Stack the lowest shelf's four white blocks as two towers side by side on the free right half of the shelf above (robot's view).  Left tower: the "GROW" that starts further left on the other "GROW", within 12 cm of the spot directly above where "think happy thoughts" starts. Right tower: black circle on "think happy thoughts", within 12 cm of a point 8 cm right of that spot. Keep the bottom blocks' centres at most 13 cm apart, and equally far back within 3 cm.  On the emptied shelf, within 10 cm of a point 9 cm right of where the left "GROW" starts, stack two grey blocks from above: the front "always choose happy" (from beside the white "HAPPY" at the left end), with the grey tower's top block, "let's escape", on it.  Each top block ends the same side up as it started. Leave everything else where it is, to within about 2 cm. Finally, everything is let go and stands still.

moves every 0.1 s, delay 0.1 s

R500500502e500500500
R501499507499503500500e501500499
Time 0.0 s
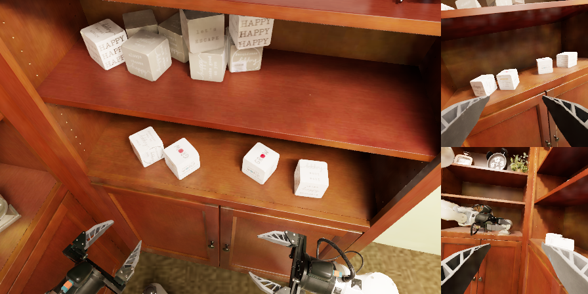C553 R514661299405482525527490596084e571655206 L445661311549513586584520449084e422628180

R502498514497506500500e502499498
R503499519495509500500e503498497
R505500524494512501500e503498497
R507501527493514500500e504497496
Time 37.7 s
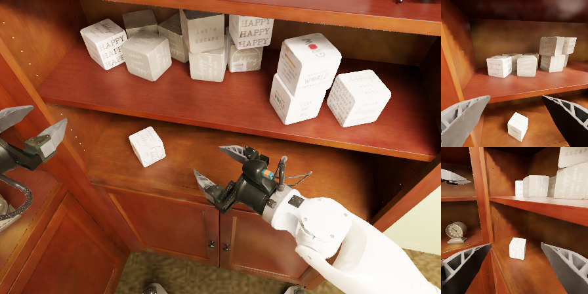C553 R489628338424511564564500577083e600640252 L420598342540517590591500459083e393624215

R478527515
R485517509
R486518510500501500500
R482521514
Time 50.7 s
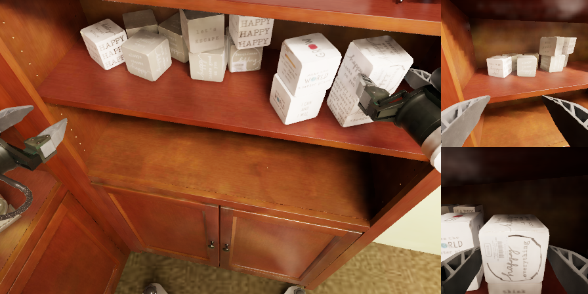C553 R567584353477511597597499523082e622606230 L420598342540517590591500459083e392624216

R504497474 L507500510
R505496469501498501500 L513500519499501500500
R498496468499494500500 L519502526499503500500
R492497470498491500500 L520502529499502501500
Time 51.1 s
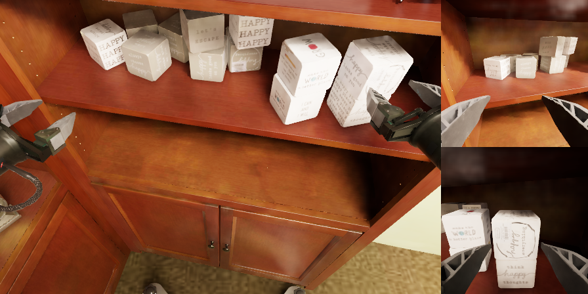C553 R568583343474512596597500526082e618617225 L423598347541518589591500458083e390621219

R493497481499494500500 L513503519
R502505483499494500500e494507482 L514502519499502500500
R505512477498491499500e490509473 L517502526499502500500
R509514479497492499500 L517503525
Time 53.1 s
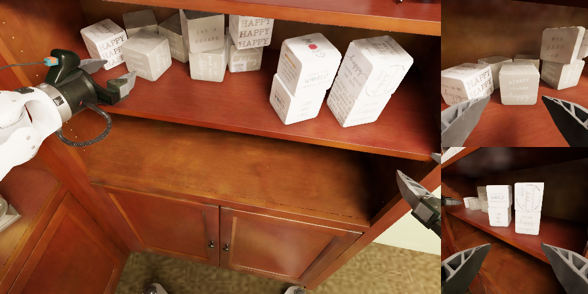C553 R574597315455517588589500546082e599629194 L445599378546523586588500453083e387570249

hold
hold
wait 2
L504501504
L508502508500498500500
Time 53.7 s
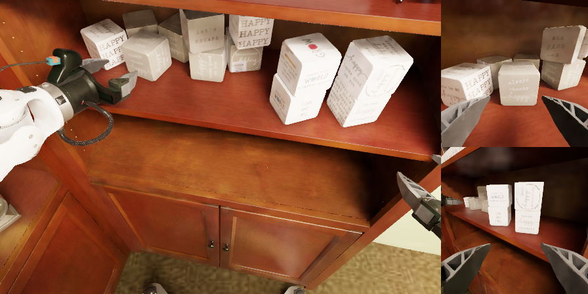C553 R574598314455517588589500545082e599630193 L446599378546523586588500452083e387569251

L510503513
L511503517
L511504523
L511504524
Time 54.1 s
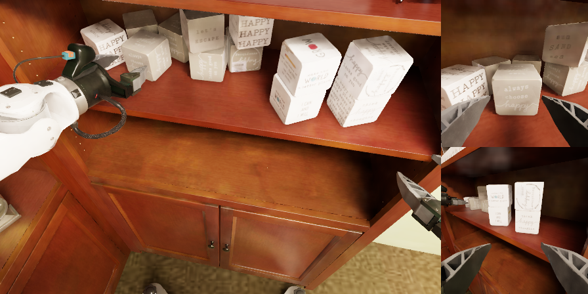C553 R574598314455517588589500546082e599630193 L450600386545522587589500454083e392565258

L508503516
L506502513
L506502514
L506502513
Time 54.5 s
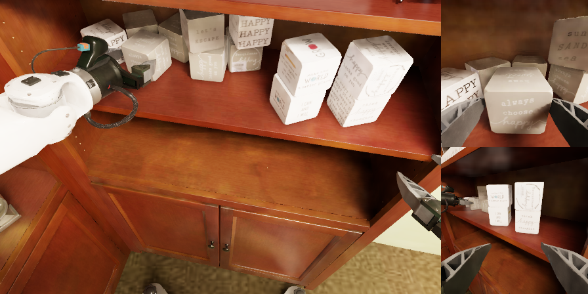C553 R574598314455517588589500546082e599630193 L453601391545523587589500454083e396563265

L504502510
L504501508
L503500505
L501500502500500500477
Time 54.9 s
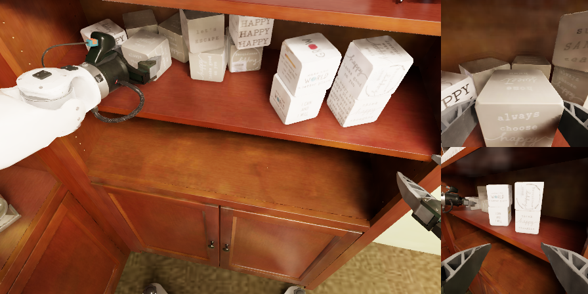C553 R574598314455517588589500546082e599630193 L455602395545523587589500454083e398562269

L500500500500500500477
L500500500500500500486
L500500500500500500486
L500500500500500500486
L499494499
L499488498
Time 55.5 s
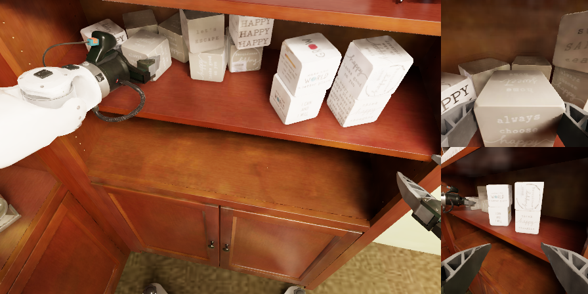C553 R574598314455517588589500546082e599630193 L455602395545523587589500454075e399562269

L500489498
L501493499
L500498500
L499498500
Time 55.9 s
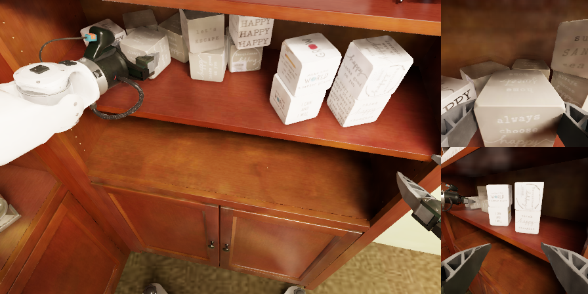C553 R574598314455517588589500546082e599630193 L455599395545523587589500454075e397562266

L500498500
L500498500
L500498500
L500498500
L500498500
L500498500
hold
L496498486
L493498472
L493499465
L497499464
L498498468
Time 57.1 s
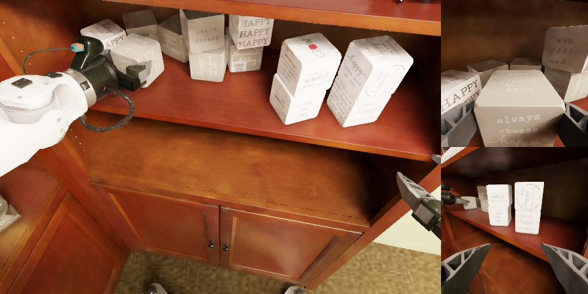C553 R574598314455517588589500546082e599630193 L452598383544523587589500454075e391566257

L499497467500501500490
L498497465
L499496463
L501497475
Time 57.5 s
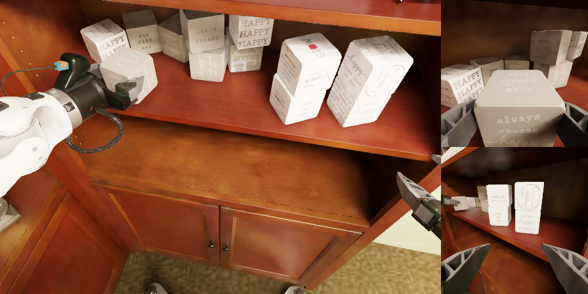C553 R574598314455517588589500546082e599630193 L450597371545523586589500454075e385575246

L502496475501502499490
L499497468
L501495463
L503492474
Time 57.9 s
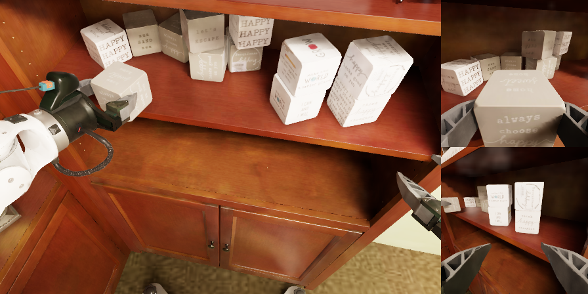C553 R574598314455517588589500546082e599630193 L450598358546524586588500453075e382596236

L503497475
L502506470501501500490
L504509464
L502505476
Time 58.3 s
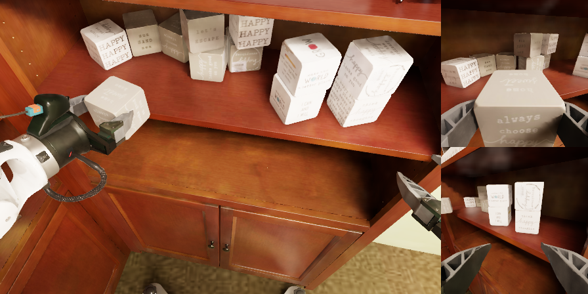C553 R574598314455517588589500546082e599630193 L450598347547523586588500452075e386614228

L505515486500502500490
L507528489
L509536487
L508525490499502500490
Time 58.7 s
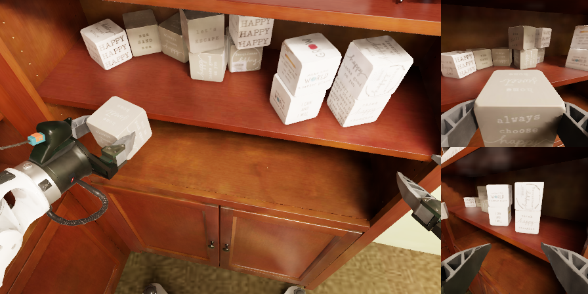C553 R574598314455517588589500546082e599630193 L451605340548522585587501451075e390622220

L508526496
L508531501
L511540500
L508529500
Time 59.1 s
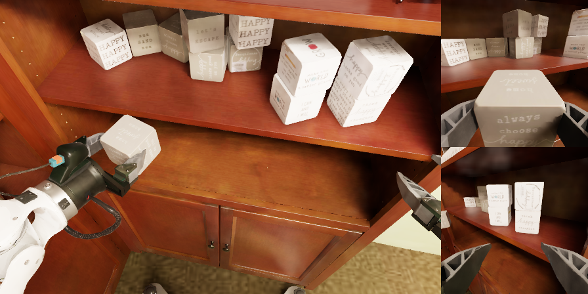C553 R574598314455517588589500546082e599630193 L455616339549522585586501450075e392624216

L508529502
L509532506
L511539506
L508527504
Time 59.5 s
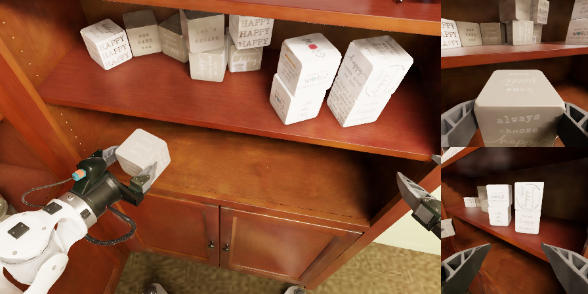C553 R574598314455517588589500546082e599630193 L458628341549522584586501450075e392624216

L508526505
L510530509
L512537510
L509526506
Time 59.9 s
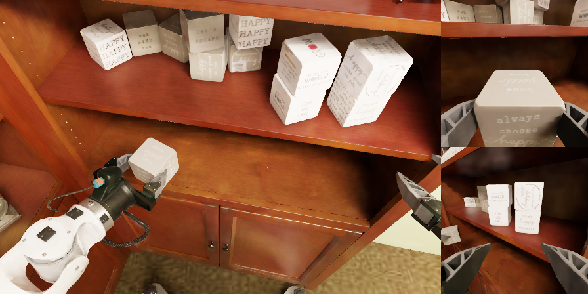C553 R574598314455517588589500546082e599630193 L461639344549522584586501450075e392625220

L509524507
L510528511
L512535513
L509524509
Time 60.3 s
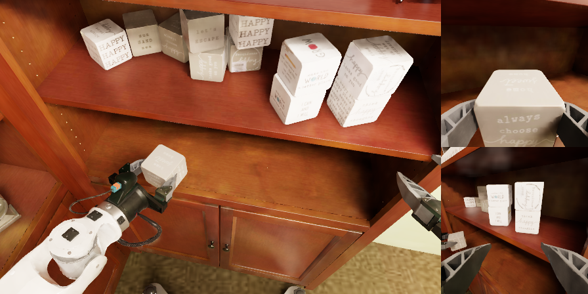C553 R574598314455517588589500546082e599630193 L465650348549522584586501450075e394630225

L510523510
L512526513
L514533514
L509522510
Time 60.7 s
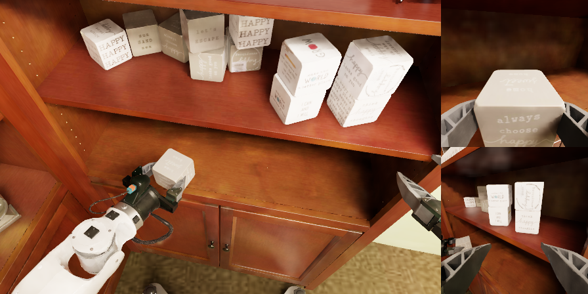C553 R574598314455517588589500546082e599630193 L469662354549522584586501450075e400638230

L510520513
L513521517
L514523516
L512516515
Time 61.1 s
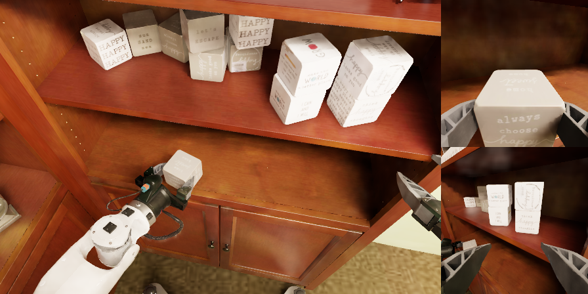C553 R574598314455517588589500546082e599630193 L473670359549523584586500450075e405644235

L510509515
L509505513
L507505510
L506504506
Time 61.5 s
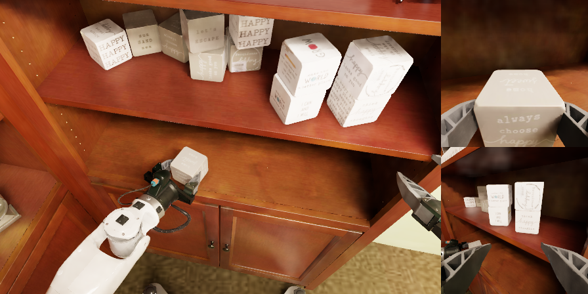C553 R574598314455517588589500546082e599630193 L476673365549522584587500450075e410647239

L503505502
L502506500
L502508500
L502508500
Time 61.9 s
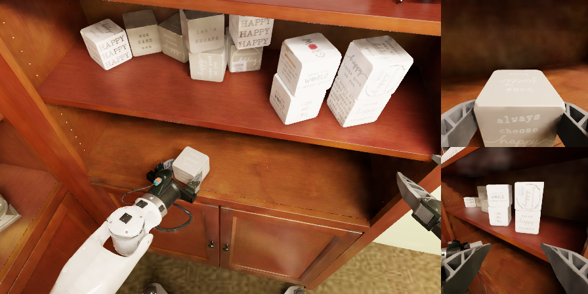C553 R574598314455517588589500546082e599630193 L477675366549523584587500450075e411648241

L502507500
L502506499
L502503499
L502501499
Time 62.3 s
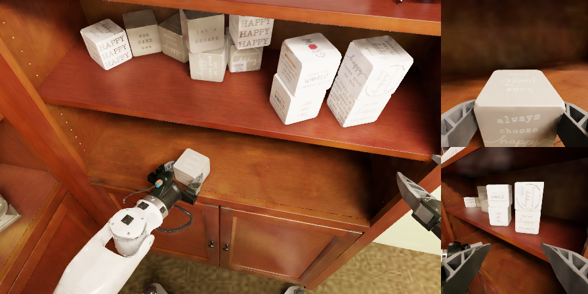C553 R574598314455517588589500546082e599630193 L477677366549522584587500450075e412649241

L502501499
L502501499
L502501499
L502501499
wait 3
L500501499500501500514
L500501499500501500510
L499501500500500500508
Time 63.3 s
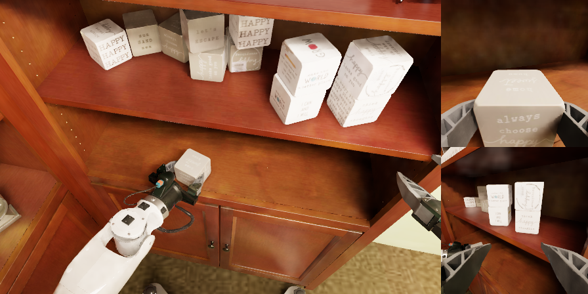C553 R574598314455517588589500546082e599630193 L478678366550522584586500449079e412649241

hold
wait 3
L493499491
L487499481
L483495473
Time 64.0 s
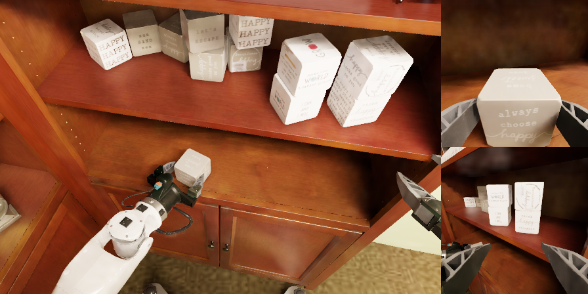C553 R574598314455517588589500546082e599630193 L476678362550522584586500449083e410647238

L482491470
L487491479
L487477482499498500500
L483459480499497501500
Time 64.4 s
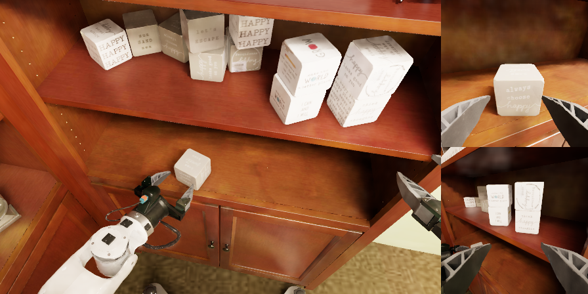C553 R574598314455517588589500546082e599630193 L470675354549523584586500450083e404642230

L484445483500498501500
L487442487499498501500
L488439491500497501500
L489438491
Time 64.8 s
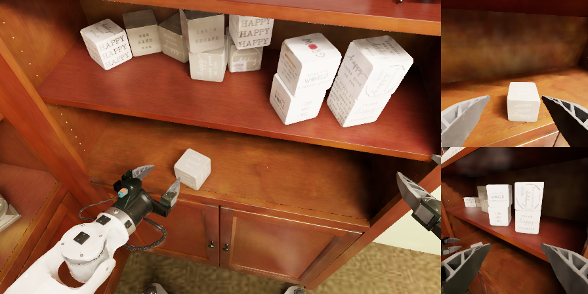C553 R574598314455517588589500546082e599630193 L463654348545526585589500454083e396632224

L490439493501498500500
L490438495
L492437497
L492437500504500500500
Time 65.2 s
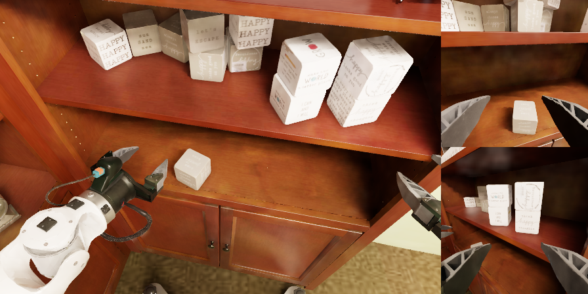C553 R574598314455517588589500546082e599630193 L459631345543527586590499456083e392626223

L496437510505503499500e495496522
L499439518505506499500
L502446531506510498500
L506455539506513498500
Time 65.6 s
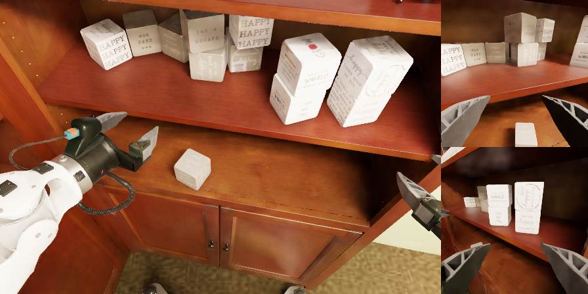C553 R574598314455517588589500546082e599630193 L459607350550521584586500449083e389622232

L505470539504511498500
L505479535503510498500
L507484532502511498500
L504488523501507498500
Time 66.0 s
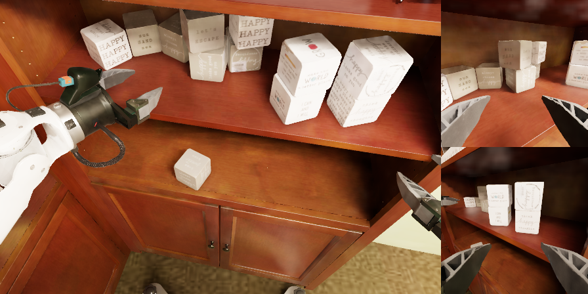C553 R574598314455517588589500546082e599630193 L462595364565514575576501435083e388614249

L505487523501507498500
L509486527502511498500
L507485531502511497500
L504489523501507498500
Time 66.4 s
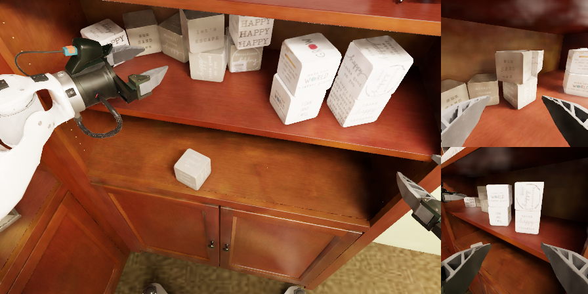C553 R574598314455517588589500546082e599630193 L466589374575510566566500425083e394616263

L504491519501505498500
L505492516501506498500
L504494515501505499500
L502494513501504499500
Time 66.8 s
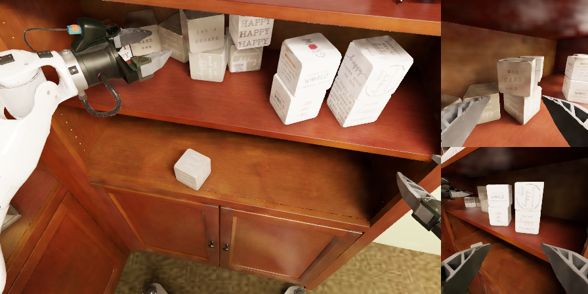C553 R574598314455517588589500546082e599630193 L468586382581507558558500419083e400614274

L502495510500504499500
L501496508
L501496507501502499500
L503497506501503499500
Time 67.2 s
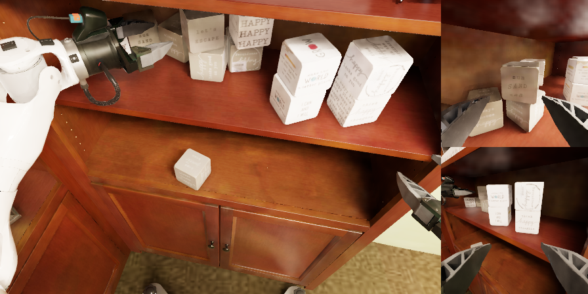C553 R574598314455517588589500546082e599630193 L469584385583506555555500416083e403612278

L502498507
L502497506500502500500
L501498503
hold
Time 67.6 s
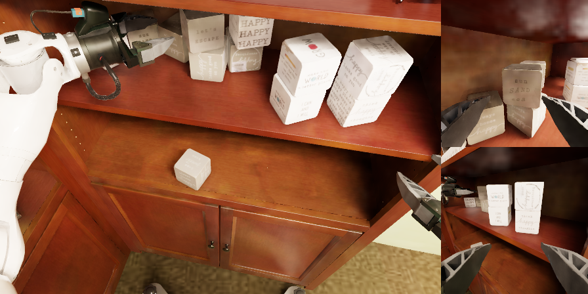C553 R574598314455517588589500546082e599630193 L469583387585506552552500415083e405611281

hold
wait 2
L512500503500506500500
L524501506500511500500
L529501510500511499500
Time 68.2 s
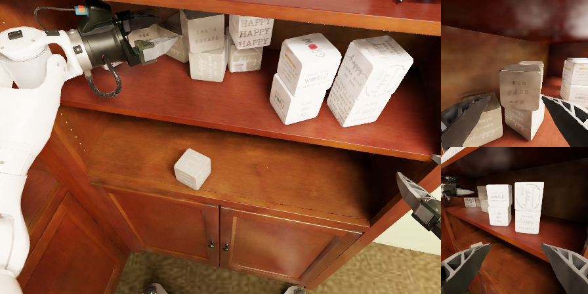C553 R574598314455517588589500546082e599630193 L473583388588506547547501412083e408609284

L524501511500509499500
L515501508499506500500
L512501506499504500500
L513500506500504500500
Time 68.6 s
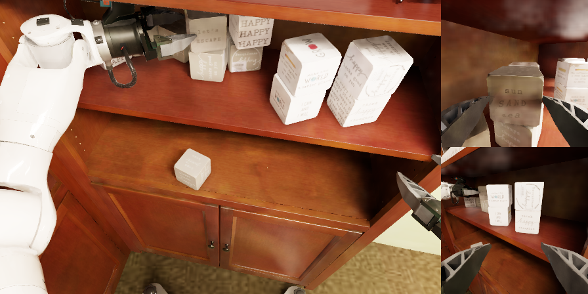C553 R574598314455517588589500546082e599630193 L482583391593505536536500407083e417604293

L514501505500504500500
L510500504500503500500
L507501504500503500500
L504500503
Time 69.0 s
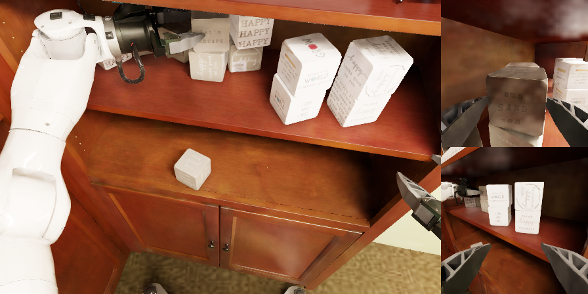C553 R574598314455517588589500546082e599630193 L487584392595505530530501405083e422601296

L500500502499500500477
L499500500500500500477
L499500500500500500480
L499500500500500500480
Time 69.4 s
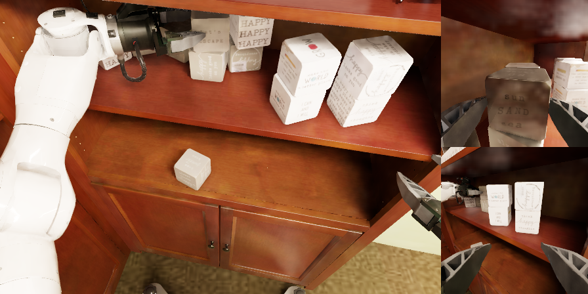C553 R574598314455517588589500546082e599630193 L488584393596505529529500404080e424600297

L499500500500500500480
L499494500
L498488499
L499489499
L499495499
L499498500
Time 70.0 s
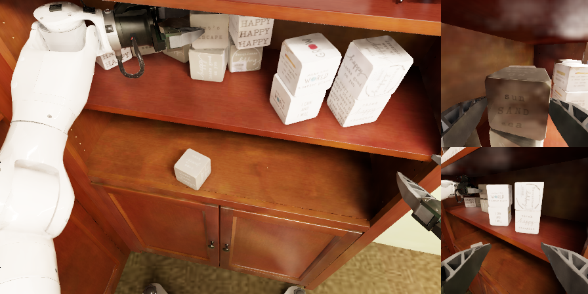C553 R574598314455517588589500546082e599630193 L487581393595506529529501404080e424598297

hold
L499498500
L500498499
L500498499
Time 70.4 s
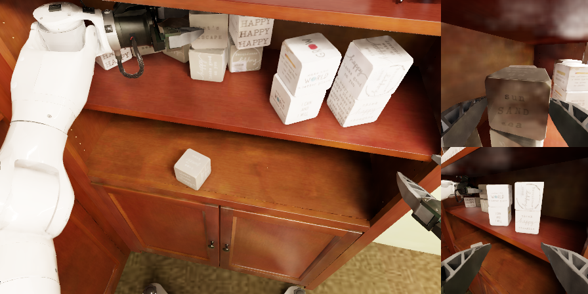C553 R574598314455517588589500546082e599630193 L487581393595506529529500404080e424598297

L500498500
hold
hold
L501497499
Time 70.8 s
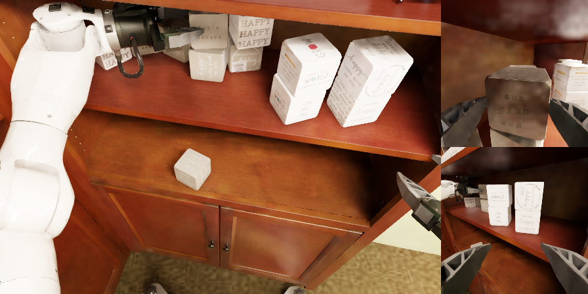C553 R574598314455517588589500546082e599630193 L487581393595506529529500404080e424598297

L501498499
L500498499
hold
hold
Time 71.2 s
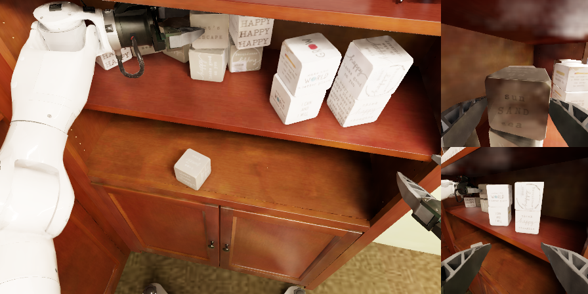C553 R574598314455517588589500546082e599630193 L487581393596505529529501404080e423599297

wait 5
L492499490500499499490
L484498479500498499490
L484499469501498499490
L491498464501498499490
L494500468501498499490
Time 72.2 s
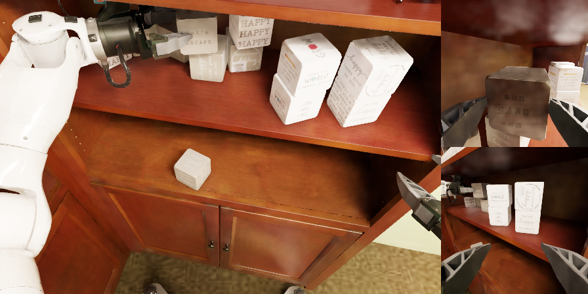C553 R574598314455517588589500546082e599630193 L481580384594503533533500406080e413606290

L495500468501498499490
L494502466501497499490
L493502463501497499490
L497502475
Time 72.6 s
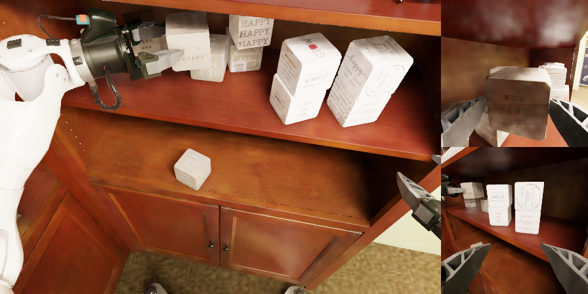C553 R574598314455517588589500546082e599630193 L478580371593501537537499407080e403613278

L497504475501498500490
L494507470501496499490
L493509464501496500490
L497506476
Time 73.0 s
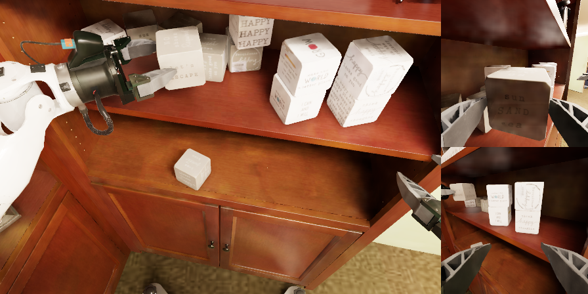C553 R574598314455517588589500546082e599630193 L475582360591500542542499409080e396617266

L496509477501497500490e490506472
L493514473500495500490e487504461
L494518467500495500490
L497510478501496500490
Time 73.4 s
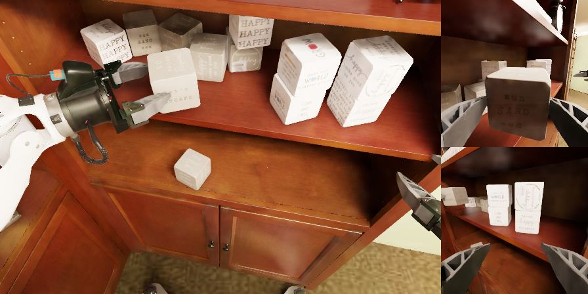C553 R574598314455517588589500546082e599630193 L472587348588499548548500412080e390618250

L497516480500496501490
L494521477500494501490
L494527473499494501490
L496517482500496500490
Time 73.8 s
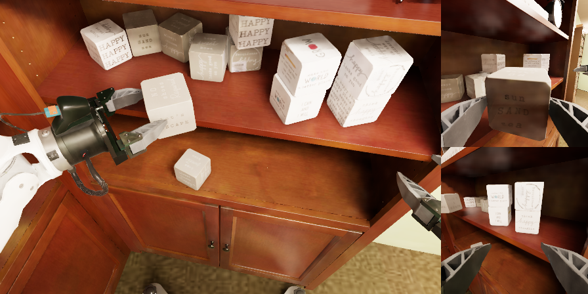C553 R574598314455517588589500546082e599630193 L470594340585500553553500415080e387618237

L496519488500495500490
L496527488500493501490
L496533484499493501490
L497521489499495500490
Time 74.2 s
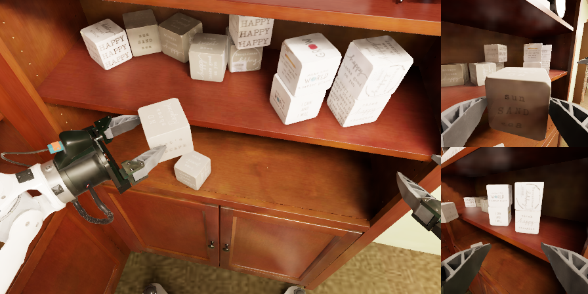C553 R574598314455517588589500546082e599630193 L469604335580502560560501420080e391626225

L498522495499495500490
L498530499500493501490
L499538498499493500490
L501525498499496500490
